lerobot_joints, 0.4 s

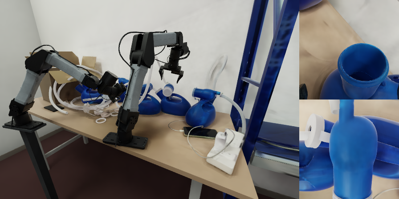R joints -31 110 118 -86 -18 -27, 364 -468 232, 33 16 -93, -1 -98 -18, 98. L joints -70 124 89 -2 -49 -80, 305 -166 131, 89 -24 -40, 13 -70 71, 85. Camera -431 -527 369, 92 22 -33, 23 -97 0
{"right_j1.pos": -30.7, "right_j2.pos": 109.9, "right_j3.pos": 118.2, "right_j4.pos": -86.0, "right_j5.pos": -18.0, "right_j6.pos": -26.6, "right_grip.pos": 100, "left_j1.pos": -70.5, "left_j2.pos": 124.5, "left_j3.pos": 89.3, "left_j4.pos": -2.0, "left_j5.pos": -48.8, "left_j6.pos": -80.2, "left_grip.pos": 87}

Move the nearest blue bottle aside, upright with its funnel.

{"right_j1.pos": -30.7, "right_j2.pos": 109.9, "right_j3.pos": 118.2, "right_j4.pos": -86.0, "right_j5.pos": -18.0, "right_j6.pos": -26.6, "right_grip.pos": 100, "left_j1.pos": -67.8, "left_j2.pos": 129.2, "left_j3.pos": 94.7, "left_j4.pos": -0.7, "left_j5.pos": -46.7, "left_j6.pos": -77.8, "left_grip.pos": 87}
